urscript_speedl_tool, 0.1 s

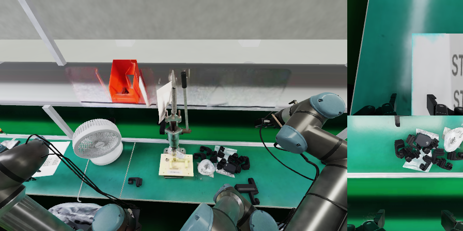R 438 538 455, 1 87 49, -100 -1 5, 88. L -931 938 385, 0 100 0, -9 0 100, 51. Camera 963, -1 71 71, 100 2 0

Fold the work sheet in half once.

speedl(in_tool([0.000, 0.000, 0.000, 0.00, 0.00, 0.00]), a=5) # right
rq_move(0) # right
speedl(in_tool([0.000, -0.001, 0.007, 0.00, 0.00, 0.00]), a=5) # left
rq_move(112) # left
